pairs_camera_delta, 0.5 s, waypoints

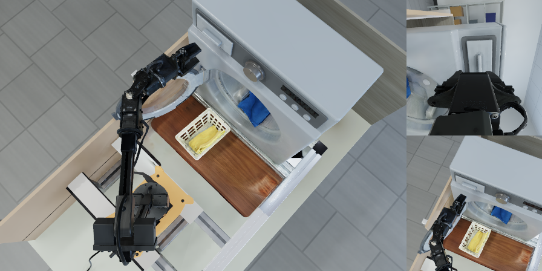R -22 -171 709, 73 -63 25, 10 -26 -96, 36. Camera 1061, 0 -25 -97

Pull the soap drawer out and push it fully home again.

position x=+20 y=-21 z=+0 rotation rx=-0.3 ry=+4.1 rz=-5.1
